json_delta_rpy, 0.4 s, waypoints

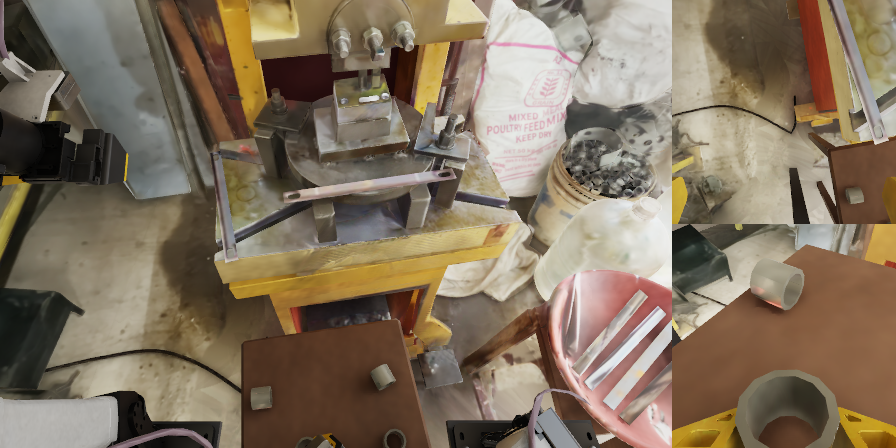R 9 44 584, 67 62 -41, 68 -74 0, 37. L 278 317 999, 44 -2 -90, -2 -100 2, 94. Camera -59 -19 1347, 58 2 -81, 0 -100 -2

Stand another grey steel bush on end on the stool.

{"right": {"position": {"x": -0.6, "y": -0.7, "z": -10.8}, "rotation": {"roll": -0.2, "pitch": 0.1, "yaw": 0.2}, "grip": 0.00}, "left": {"position": {"x": 0.1, "y": 0.1, "z": 0.2}, "rotation": {"roll": 0.0, "pitch": -0.1, "yaw": 0.0}}}
